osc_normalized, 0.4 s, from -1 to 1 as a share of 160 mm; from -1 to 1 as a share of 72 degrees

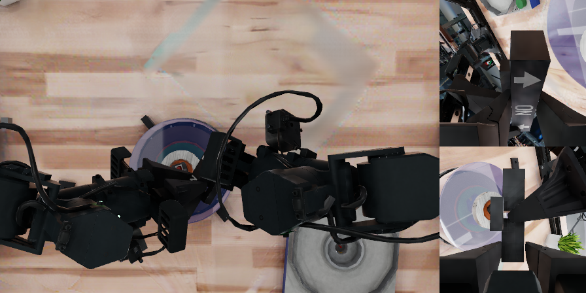R -23 7 223, 11 70 -70, 28 66 70, 24. L -45 37 214, 16 -83 -54, 43 55 -71, 18. Camera 4 6 856, 0 0 -100, 1 -100 0

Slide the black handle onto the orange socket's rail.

[-0.005, 0.001, 0.000, -0.001, 0.003, -0.004, -0.01, -0.001, 0.000, 0.000, 0.000, 0.000, 0.000, 1.00]
